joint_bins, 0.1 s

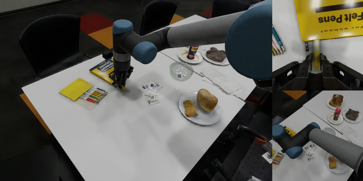R joints -176 -35 66 -122 -90 -4, 773 186 25, 0 0 -100, 14 -99 0, 15. Camera 253 530 608, 54 -46 -71, -59 -81 7

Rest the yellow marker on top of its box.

128 126 133 125 128 128 16
